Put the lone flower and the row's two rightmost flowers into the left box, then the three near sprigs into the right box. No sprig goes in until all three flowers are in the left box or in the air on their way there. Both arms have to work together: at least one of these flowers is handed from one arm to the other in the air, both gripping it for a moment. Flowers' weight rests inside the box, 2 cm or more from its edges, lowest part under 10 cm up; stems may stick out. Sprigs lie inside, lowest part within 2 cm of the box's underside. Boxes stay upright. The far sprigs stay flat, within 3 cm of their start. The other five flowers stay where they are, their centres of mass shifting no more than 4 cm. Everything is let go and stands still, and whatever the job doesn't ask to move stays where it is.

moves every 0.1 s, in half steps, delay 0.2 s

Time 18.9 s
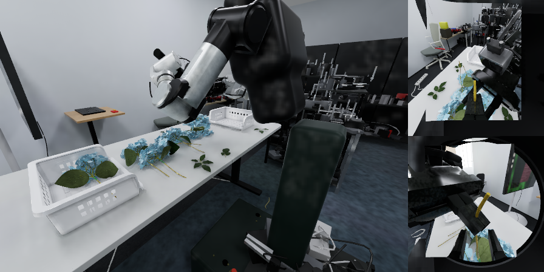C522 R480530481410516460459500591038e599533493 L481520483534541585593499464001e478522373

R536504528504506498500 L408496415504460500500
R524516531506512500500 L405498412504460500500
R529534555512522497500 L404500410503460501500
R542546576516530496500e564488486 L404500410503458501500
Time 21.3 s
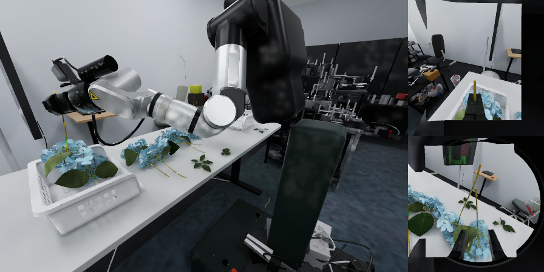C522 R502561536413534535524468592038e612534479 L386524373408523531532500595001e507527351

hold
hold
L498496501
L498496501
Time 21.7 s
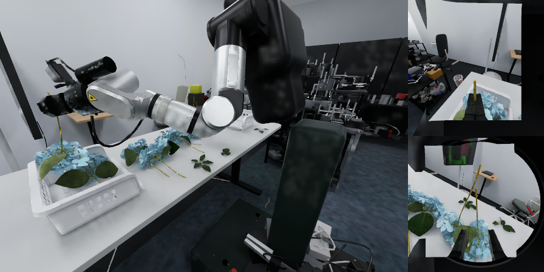C522 R502561536413534535524468592038e612534480 L384524371407523528529499596001e506527352

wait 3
R493502503 L500514500
R485506506 L500532500
R467512514 L500574500
R454518519 L502604499500502500500
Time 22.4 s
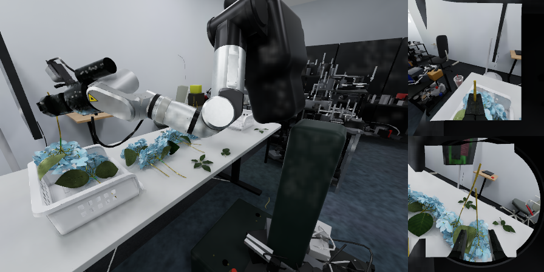C522 R501561537413535535524468592038e612534480 L384524371407522528529500596001e506527353

R449518519 L504610498
R449516519 L504600494
R457514516e466496532 L501572497
R462510512e471496529 L501558497
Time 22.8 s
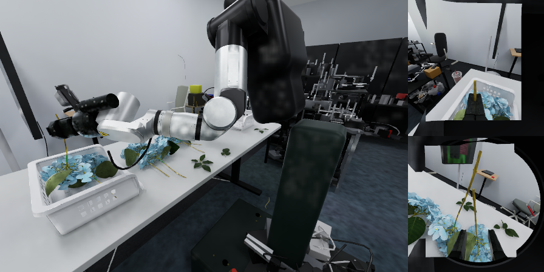C522 R493565541413535535524468592038e603535484 L384542372407521529530499596001e508528353

R475508508 L500534500
R483506505 L500524500
R493504503499500503461 L500510500500500500535
R497500499498500501461 L500506500499498498535
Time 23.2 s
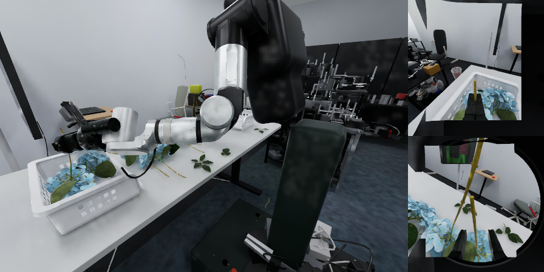C522 R486567543413534535524468592038e598535489 L384552371407522529530500596001e508527352

R500500500500500500475 L500504500500498500526
R500498500500500500495 L501500502498502501507
hold
L501504497
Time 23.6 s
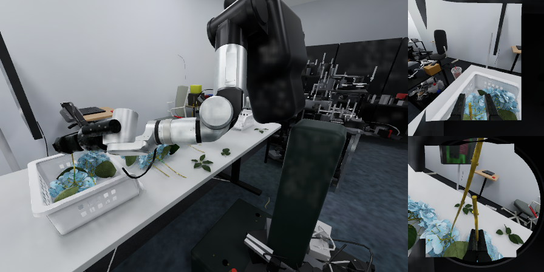C522 R486567543413534535524468592000e597535490 L384553371407522528529500596035e508528352

L501504497
L501504497
hold
R502492504 L509496496
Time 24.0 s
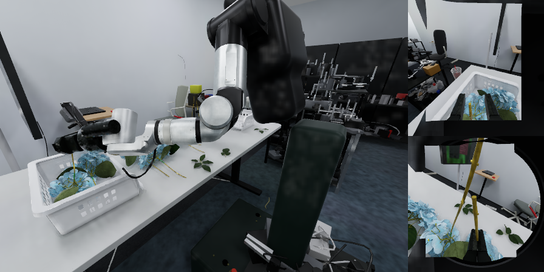C522 R486567543413534535524468592000e597535489 L384553371407522529529500596035e508527352

R502482504 L517488495
R509458505 L534468494
R516438506 L546458492
R526410504 L550446510497512499500
R534394499 L548442532498522496500
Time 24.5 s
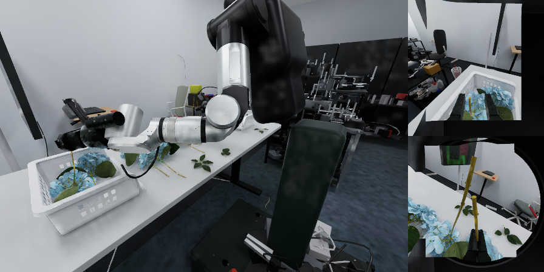C522 R486564543413535534524469592000e598535489 L387550371407523529530499595035e511527350

R538386497 L542436560496532495500
R539388495e528490521 L537434578496538495500
R529414497e523490523 L535434583496540495500
R521442498 L533438579494538496500
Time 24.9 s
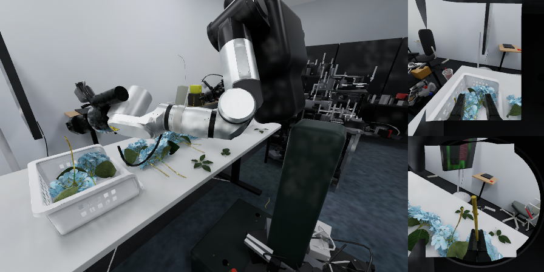C522 R493541543413535534524470592000e602534490 L398537379414526544546499589035e517523343

R511476500 L524454557495528498500
R503490501 L516468539497518499500
L507486517497508499500
L502492506
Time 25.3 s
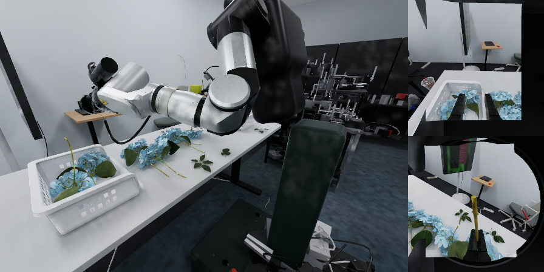C522 R496531542413534535524469592000e605533493 L403528393427530561564500577035e512517338

hold
hold
hold
R509500485498496501500 L512496512500506500500
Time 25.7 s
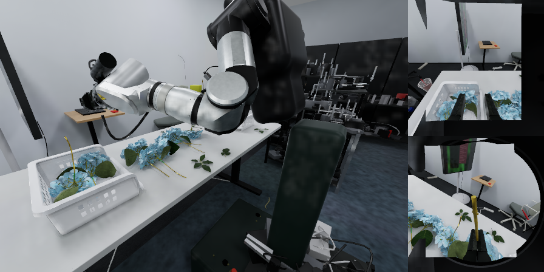C522 R496531542413534535524469592000e606533492 L404526395429531564567500574035e511516337

R517500467497492503500 L525494529500514500500
R534502432495484504500 L552486558498528501500
R548504402492476506500 L573482582498538501500
R558504385487472505500 L586478596498544501500
R561506381487472505500 L592478600498546501500
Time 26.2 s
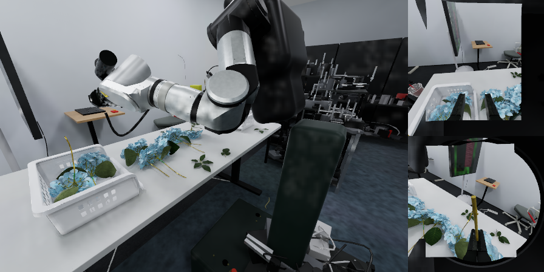C522 R499530535410533529519471594000e611532491 L410524401436531570574501567035e511515336

R548506382488470503500 L592478602498548501500
R538508384486470502500 L592476602499548503500
R489504401486470504500e503496503 L592478602499546503500
R447506414486470502500e449526519 L594480602499548503500
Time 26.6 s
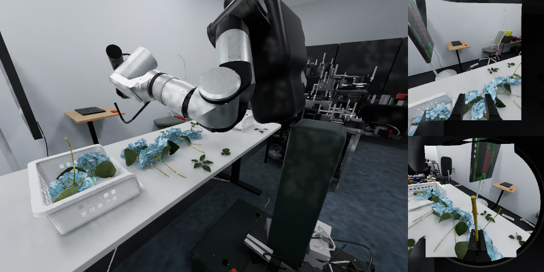C522 R510530509405529504498481598000e629525487 L430520423465532588593502536035e507514336

R406496424484470504500 L598482600499548503500
R388494430484470504500 L600484599499548503500
R384492434486470504500 L602486598501548502500
R389494436487472501500 L599486597501548502500
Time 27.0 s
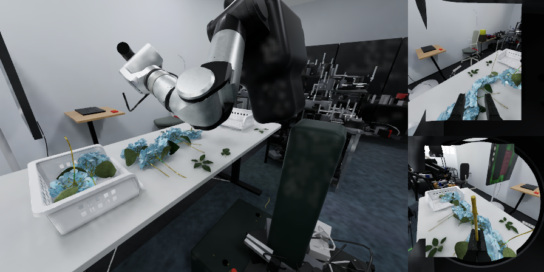C522 R499532492406528481478491597000e621528491 L449517443495533594600504504035e497514340

R417494452492478501500 L598486594501546502500
R445494467494484500500 L592488590499544503500
R474498485496494500500 L566492566499532503500
R491498493 L543492545501522502500
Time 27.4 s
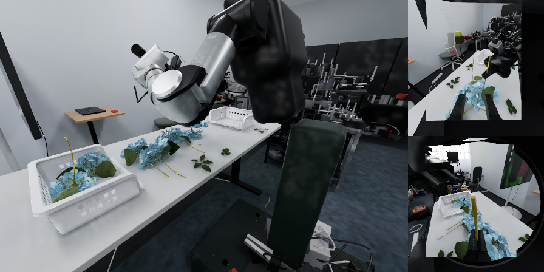C522 R480531482411525463461499592000e600531498 L469514461525534591596505472035e484515350

R498500496 L520496522500510500500
L506498508
hold
hold
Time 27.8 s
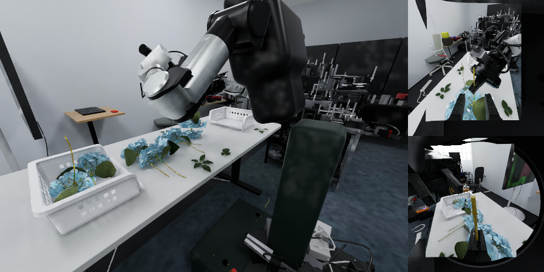C522 R478531481411525461460500592000e597531499 L477513469536535586591505459035e477515359

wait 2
L504502509
L507506517
L513512531
L517518545
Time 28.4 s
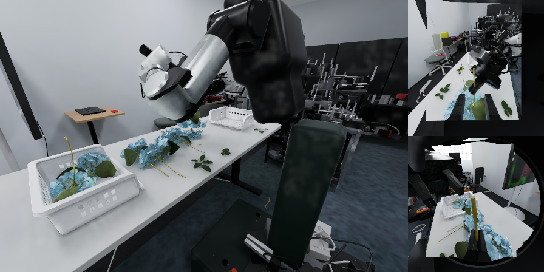C522 R478531480411524461460500592000e597531499 L477514470537535586591505459035e477516360

L520518548
L520518548
L517514541
L516510534
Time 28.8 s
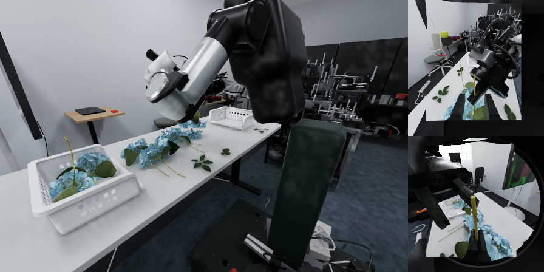C522 R478531480411524461460500592000e597531499 L480518478536535586591506459035e476518366

L510506524
L507504517
L501502508501500497465
L501500502501500497465
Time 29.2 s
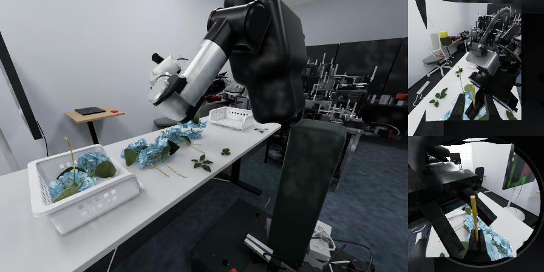C522 R478531480411524461460500592000e597531499 L483520484537535586591505459035e476520371

L500500500500500500479
hold
hold
hold
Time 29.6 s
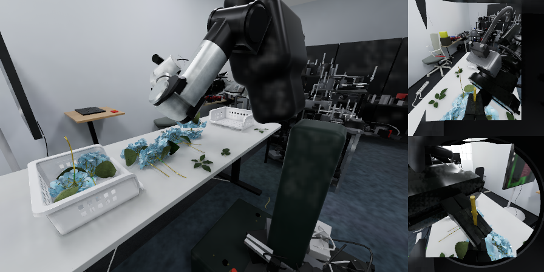C522 R478531480411524461460500592000e597531499 L483520485537534586591505459001e476520372

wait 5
R500500500500500500539
R500500500500500500539
R500500500500500500529
R500500500500500500509
hold
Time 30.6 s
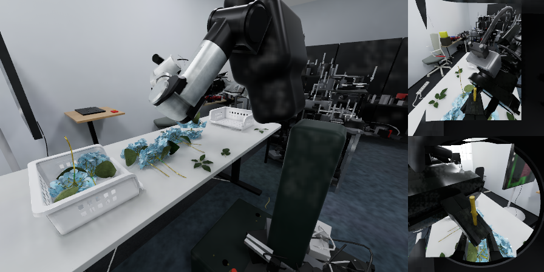C522 R478531480411524461460500592034e597531499 L483520485537534586591505459000e476520372

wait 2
R518496508 L486498488502494499500
R537490515 L472496475502486499500
R546488522 L442496448503472501500
R546490522 L420494427503460503500
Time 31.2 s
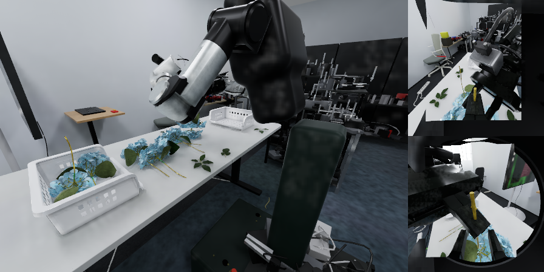C522 R480530481411524461460500592038e598531499 L482520484535533588592505461000e478520369

R534506510503496497500 L406496414502454504500
R524522496506492493500 L402496411502452506500
R534548484509484485500 L398496410502450506500
R546568474510478478500 L398496410503450503500
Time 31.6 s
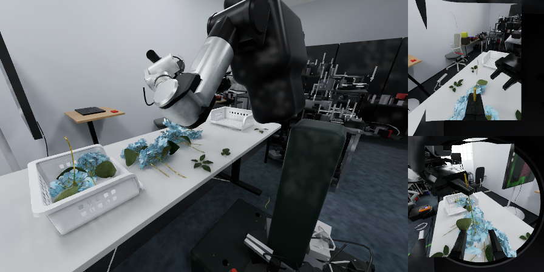C522 R488529484412525460458500591038e606529501 L466518470509532594599507488000e486520355

R553582471512476476500 L400496410504452505500
R555582471514474477500 L399496408502452506500
R557584470516474476511 L406496405502450504500
R557584470517474478511 L411496401502450504500
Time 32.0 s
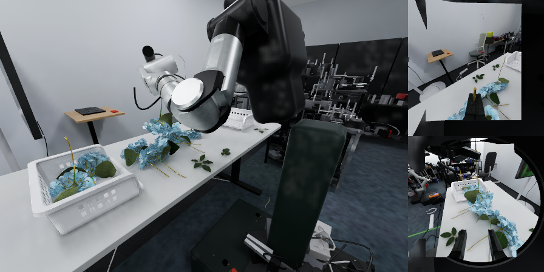C522 R496543479423540450445499584038e608526504 L445517452475529592597511523000e498519345

R544580466519474479506 L429502391500452506500
R533578465519474479500 L442506381500452506500
R509572455518474482500 L452510375500450504500e588520513
R492572449520474481500 L453510372500450504500e581520523
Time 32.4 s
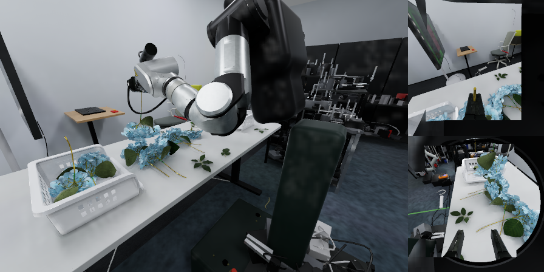C522 R507560472441558444431499572049e607525507 L428516431444527579583514554000e510521343

R479566444521472483500 L455510371500450504500
R474564444522472484500 L454510370500450504500
R474566442522472486500 L459508376500452504500
R475566441522472486500 L459508381498454505500
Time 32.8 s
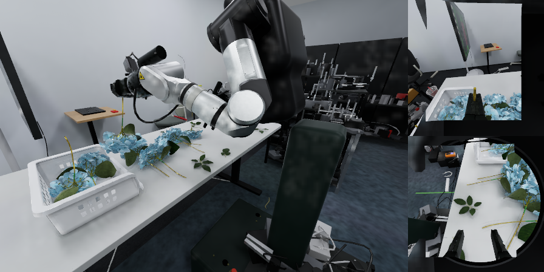C522 R505575463460573445419500558049e594527506 L418518406420524554559517579000e524525346

R476562443521474489500 L470506413499466503500e512506512
R476560447521474489500e409490473 L480506441501478502500e504498498
R484544461516480491500e428484484 L491504473498490501500
R486528476512486497500 L497504488
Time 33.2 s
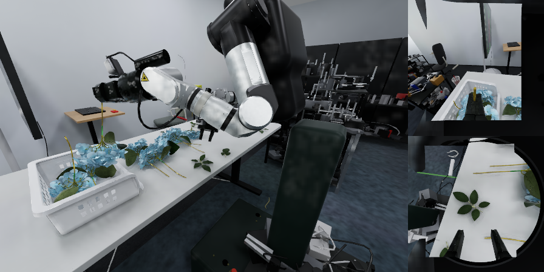C522 R501589452477584452410500543049e577528500 L411519386407522530535518592000e529528351

R493514488506494500500 Le501492487
R498504494 Le501492487
hold
hold
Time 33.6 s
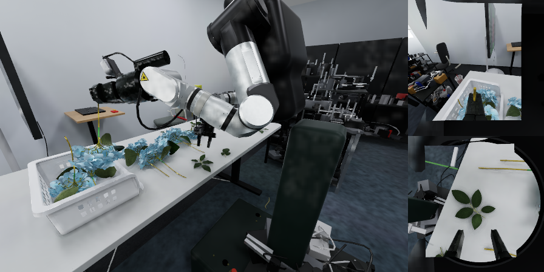C522 R499594447483588456407500536049e568526498 L411519383406522527532518593000e529527350

hold
R498508496500498500493 L502518499
R498518494500496500493 L500532500
R496538484499492498495 L501570497
R494554476499488498500e461488484 L500592496499500498500e523494497
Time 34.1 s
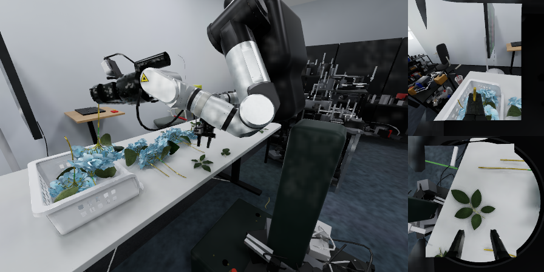C522 R498595447483588456406500535044e567526497 L411521384406522528532519593000e530526350

R497554477501490497500e460486486 L502598495e517492493
R498550490504492498500 L503586497
R498538494 L502564499
R500532496 L502550499
